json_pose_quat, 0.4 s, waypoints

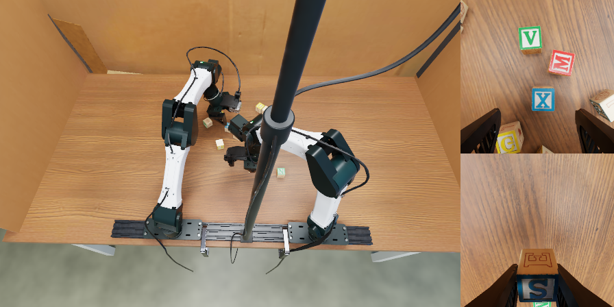R 224 -26 79, -1 -1 -100, 100 -1 -1, 29. L 447 77 85, -10 -41 -91, -96 29 -3, 66. Camera -196 30 930, 49 3 -87, 3 -100 -1
{"right": {"position": [0.224, -0.026, 0.079], "rotation": [0.001, -0.710, -0.704, 0.005], "gripper": 0.029}, "left": {"position": [0.447, 0.077, 0.085], "rotation": [0.165, 0.581, -0.785, 0.139], "gripper": 0.066}}

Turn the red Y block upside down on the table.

{"right": {"position": [0.219, -0.028, 0.075], "rotation": [0.002, -0.704, -0.710, 0.012], "gripper": 0.000}, "left": {"position": [0.441, 0.071, 0.067], "rotation": [0.178, 0.581, -0.785, 0.119]}}
